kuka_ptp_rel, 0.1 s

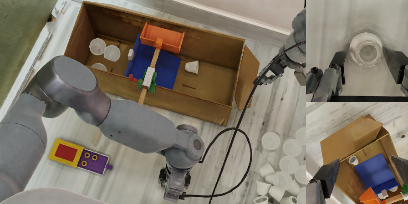R joints 51 69 -127 77 -91 25 38, 538 -185 330, -2 19 -98, -91 41 10, 75. L joints 8 -83 90 -74 18 -6 53, 207 -46 32, -26 -2 -97, -10 99 0, 47. Camera 110 -14 1211, 29 9 -95, 30 -95 0

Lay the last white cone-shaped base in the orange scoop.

R: GRIP(75.7)
L: PTP_REL {A1 -1.93, A2 2.36, A3 -2.21, A4 -4.15, A5 1.44, A6 0.90, A7 2.97}
L: GRIP(40.7)
